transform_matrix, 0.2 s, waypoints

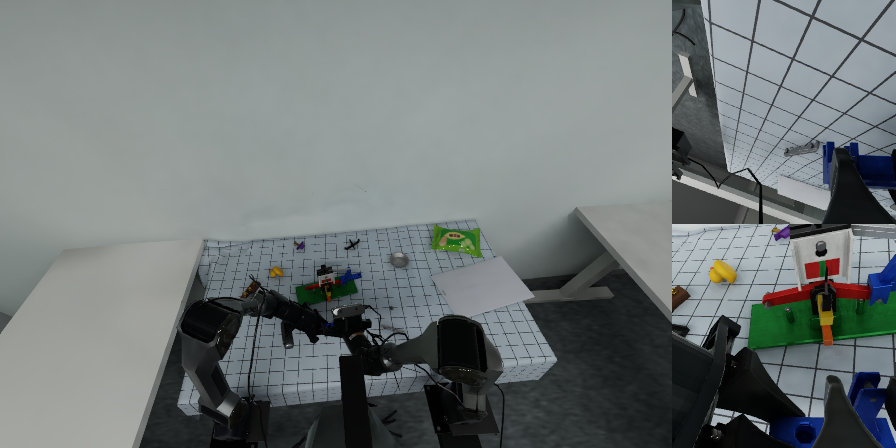R 232 2 155, 77 28 -57, 19 -96 -22, 27. L 217 55 98, -5 -64 -77, 93 24 -26, 24. Camera -113 7 984, 66 -1 -75, -5 -100 -3
right matrix: 0.605 0.190 0.773 0.232 -0.061 -0.957 0.284 0.002 0.794 -0.219 -0.568 0.155; gripper: 0.027
left matrix: -0.356 0.933 -0.048 0.217 0.727 0.244 -0.641 0.055 -0.587 -0.264 -0.766 0.098; gripper: 0.024

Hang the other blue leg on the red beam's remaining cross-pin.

right matrix: 0.605 0.189 0.774 0.209 -0.049 -0.961 0.273 -0.010 0.795 -0.203 -0.572 0.170; gripper: 0.028
left gripper: 0.000
